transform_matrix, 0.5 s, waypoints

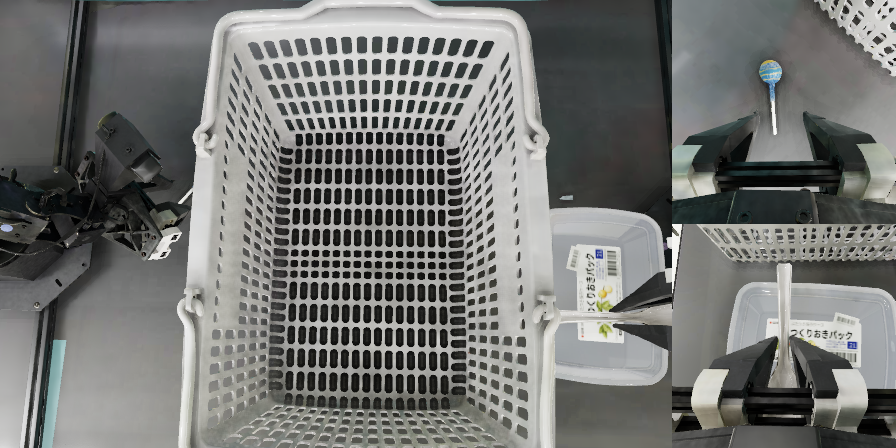R -98 -296 123, -3 69 -72, 100 2 -3, 9. L 54 250 42, 36 -43 -83, -72 -69 5, 46. Camera -163 -14 793, 24 6 -97, 3 -100 -5
right matrix: 0.010 0.999 -0.034 -0.098 0.724 0.017 0.690 -0.296 0.690 -0.032 -0.723 0.123; gripper: 0.009
left matrix: 0.594 -0.720 0.359 0.054 -0.581 -0.693 -0.427 0.250 0.556 0.046 -0.830 0.042; gripper: 0.046

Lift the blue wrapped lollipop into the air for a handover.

right matrix: -0.021 1.000 -0.023 -0.098 0.723 0.031 0.690 -0.296 0.691 -0.002 -0.723 0.100; gripper: 0.000
left matrix: 0.589 -0.714 0.378 0.061 -0.596 -0.700 -0.393 0.261 0.546 0.006 -0.838 0.032; gripper: 0.047
